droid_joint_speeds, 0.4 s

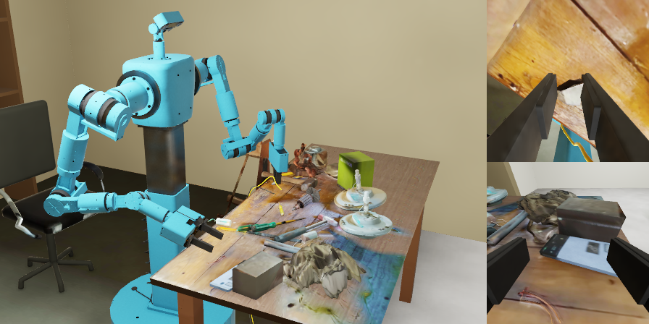R joints 70 -90 75 116 -30 -29 -152, 389 -414 96, 94 2 -33, 1 -100 -3, 72. L joints -108 -96 132 -112 -9 133 -82, 395 269 43, -4 7 -100, 55 -83 -8, 21. Camera 947 -1678 864, -32 88 -34, 94 34 0

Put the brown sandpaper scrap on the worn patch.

[0.00, 0.00, 0.00, 0.00, 0.00, 0.00, 0.00, 0.00, 0.08, 0.07, 0.01, 0.07, 0.01, -0.16, -0.09, 0.77]
